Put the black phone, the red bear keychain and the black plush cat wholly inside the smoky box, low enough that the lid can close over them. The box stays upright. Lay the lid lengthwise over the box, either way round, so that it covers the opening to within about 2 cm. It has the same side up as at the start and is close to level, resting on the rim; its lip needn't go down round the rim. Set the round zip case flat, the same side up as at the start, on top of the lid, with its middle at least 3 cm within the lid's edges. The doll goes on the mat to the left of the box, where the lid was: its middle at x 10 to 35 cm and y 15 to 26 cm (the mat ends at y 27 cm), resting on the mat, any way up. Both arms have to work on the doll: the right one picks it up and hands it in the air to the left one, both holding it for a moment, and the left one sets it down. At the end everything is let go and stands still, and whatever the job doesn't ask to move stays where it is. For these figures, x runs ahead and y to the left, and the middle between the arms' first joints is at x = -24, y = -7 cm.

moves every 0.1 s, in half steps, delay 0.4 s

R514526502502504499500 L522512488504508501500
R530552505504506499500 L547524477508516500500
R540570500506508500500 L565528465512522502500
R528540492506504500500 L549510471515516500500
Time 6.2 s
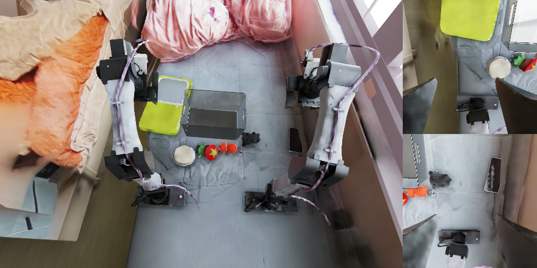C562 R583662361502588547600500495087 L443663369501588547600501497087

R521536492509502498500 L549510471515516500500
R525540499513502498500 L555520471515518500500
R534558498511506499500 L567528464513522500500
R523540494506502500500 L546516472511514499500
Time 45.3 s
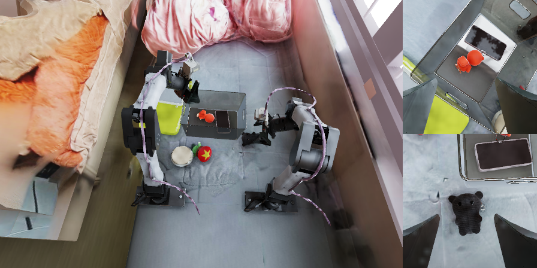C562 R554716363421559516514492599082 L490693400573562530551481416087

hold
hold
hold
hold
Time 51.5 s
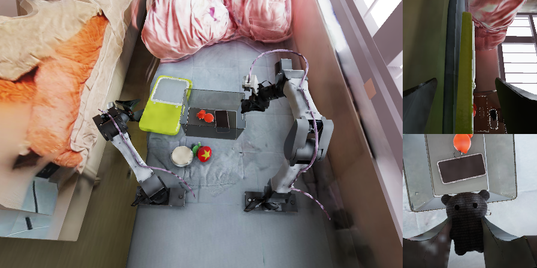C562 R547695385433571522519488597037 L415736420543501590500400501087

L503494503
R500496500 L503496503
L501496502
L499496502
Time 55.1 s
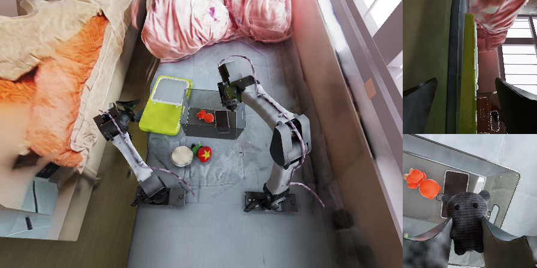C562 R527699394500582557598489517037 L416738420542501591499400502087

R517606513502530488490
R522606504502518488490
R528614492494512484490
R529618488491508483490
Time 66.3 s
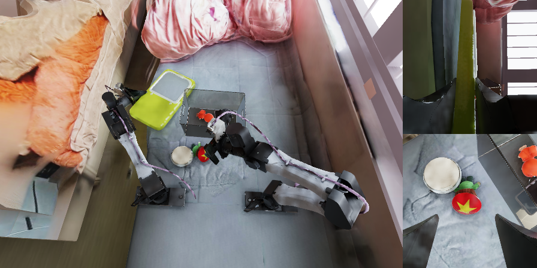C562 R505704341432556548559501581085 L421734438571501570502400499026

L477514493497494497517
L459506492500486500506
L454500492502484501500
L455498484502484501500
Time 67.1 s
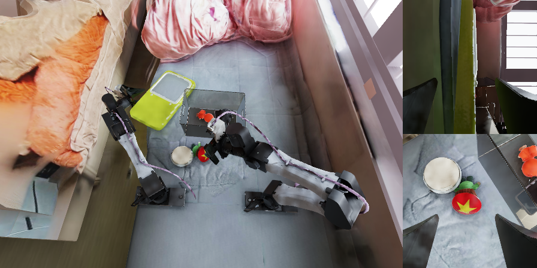C562 R505704341432556548559501581085 L419737437572500570500400501086

L472460487510490507500
L470450489512490510500
L472448489508490507500
L475450494508492507500
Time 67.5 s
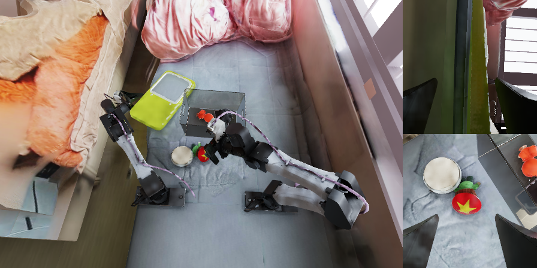C562 R505704341432556548559501581085 L417742433570502572496400506086

L478454497510492507500
L481456501510494507500
L481458501506494506500
L481458501506494506500
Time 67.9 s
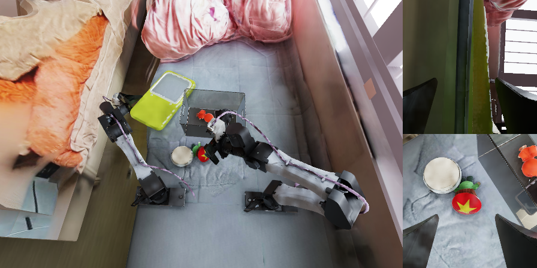C562 R505704341432556548559501581085 L416742430568502573496400506086

L481458501506494506500
L482462503508494507500
L486474504506496506500
L496492501
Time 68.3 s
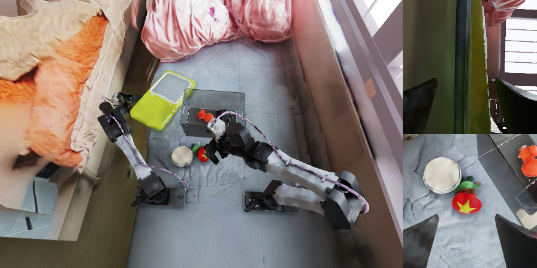C562 R505704341432556548559501581085 L416741430568502574497400505086

hold
L502506501
hold
hold
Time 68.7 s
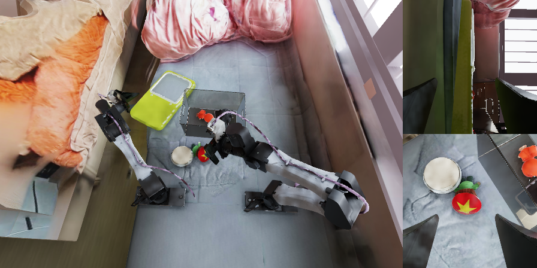C562 R505704341432556548559501581085 L413736430567501575500400501086

hold
hold
L479502485499488502500
L459504471497474503500
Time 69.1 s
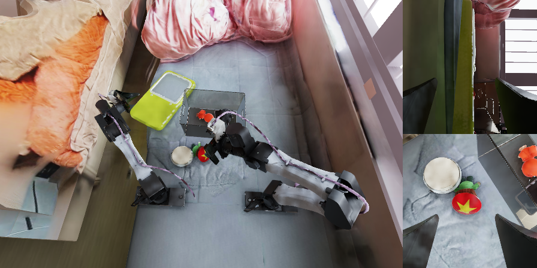C562 R505704341432556548559501581085 L413736430566501575500400502086

L449504462496464505500
L448498465499460510500
L460494473500460513500
L473496477500460513500
L473498479500458513500
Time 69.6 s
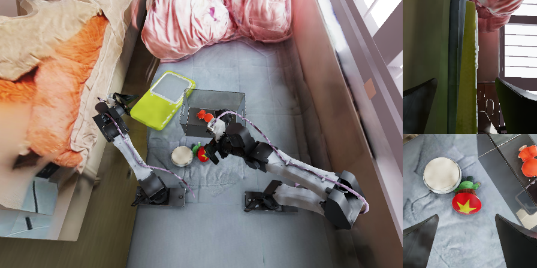C562 R505704341432556548559501581085 L411738426561503579498400505086

L473500477499456510500
L475502478498456508500
L477500478496456507500
L479500487496468505500
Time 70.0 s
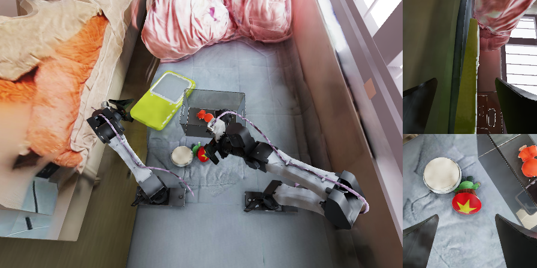C562 R505704341432556548559501581085 L406738420543507590502400507086

L478498489498470506500
L481496488500472506500
L484498485498472506500
L486498485498474506500
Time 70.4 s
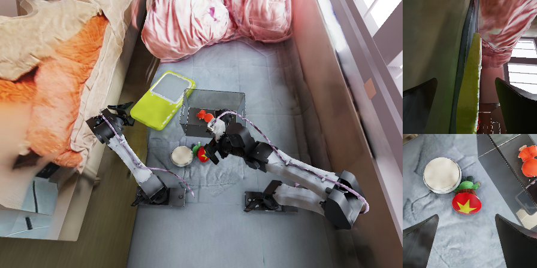C562 R505704341432556548559501581085 L405738416523511597503401510086

L485498487498474506500
L487498488498474506500
L490498491498478506500
L493498496501486504500
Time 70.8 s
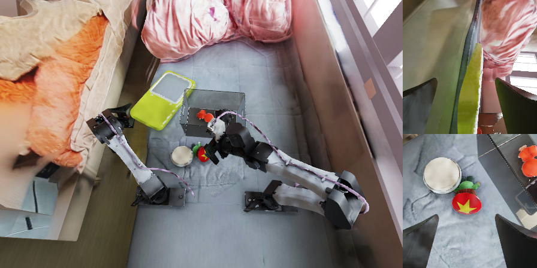C562 R505704341432556548559501581085 L403739413509513599504401513086

L496496501501494502500
L501496502
L503496503
L506496502
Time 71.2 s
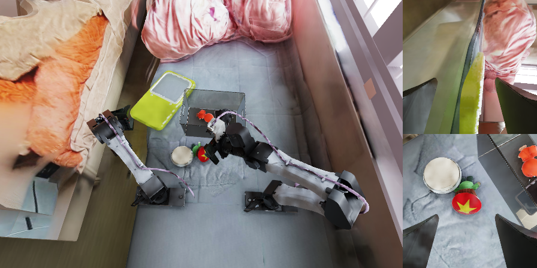C562 R505704341432556548559501581085 L401739410497515599505401515086

L506496502
L506498502
L506498502
L506498502
L504500501
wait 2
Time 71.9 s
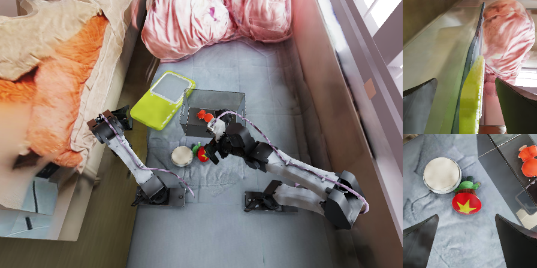C562 R505704341432556548559501581085 L400738410494515599505401515086

hold
L513496512502500501500
L525494527
L533496535
L530498538
L511496526
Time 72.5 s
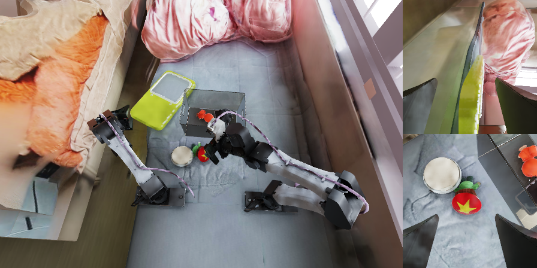C562 R505704341432555548559501581085 L400738410494514599505401515086

L495496517
L484494510
L485494508
L487494509
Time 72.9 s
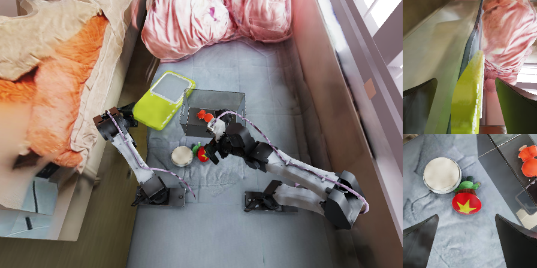C562 R505704341432555548559501581085 L407738415497514599507401514086

L489494509
L489488507502498499486
L493484504502498499486
L495480503504500499477
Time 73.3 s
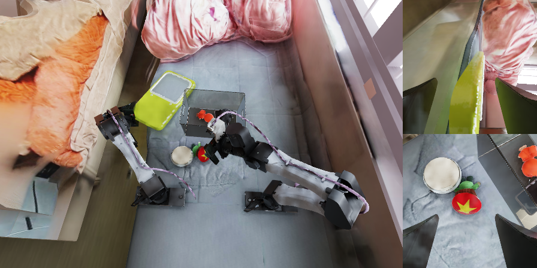C562 R505704341432555548559501581085 L408738415496514599507401514086

L496476501505500497485
L496476501505500497477
L496476499505500497484
L496476499505500497476
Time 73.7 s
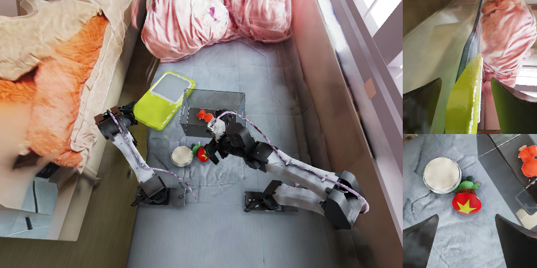C562 R505704341432555548559501581085 L407737416495513599506401513070

L496476499505500497484
L494472498505500497477
L494472498505500497485
L497478497505500497482
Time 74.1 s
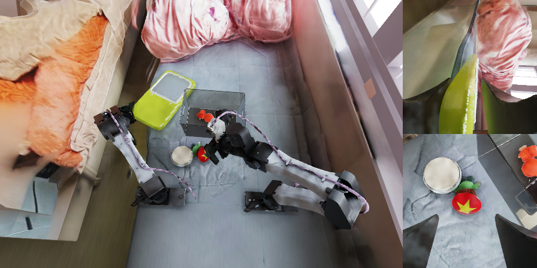C562 R505704341432555548559501581085 L406734417495511599505401512041

L497486495502500499482
L499492496501500498482
L499492496
L499456496503500497490
